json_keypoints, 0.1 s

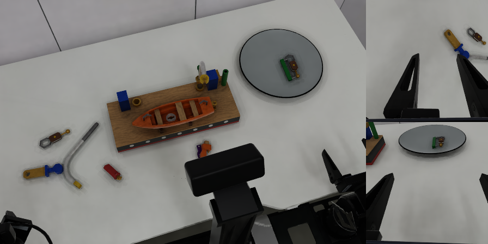R 117 -339 97, 100 1 -7, 0 -100 -5, 96. L 152 386 133, 75 26 -60, 59 -66 46, 45. Camera -105 101 902, 43 -13 -89, -28 -96 0
{"right": {"points": [-2.7, -340.1, 106.1, 116.8, -281.2, 100.4, 117.2, -397.4, 94.4]}, "left": {"points": [61.9, 355.5, 205.2, 171.7, 364.9, 147.7, 133.2, 407.9, 117.9]}}

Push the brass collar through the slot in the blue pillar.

{"left": {"points": [89.6, 355.7, 216.0, 189.9, 371.3, 144.5, 145.0, 407.1, 117.5]}}
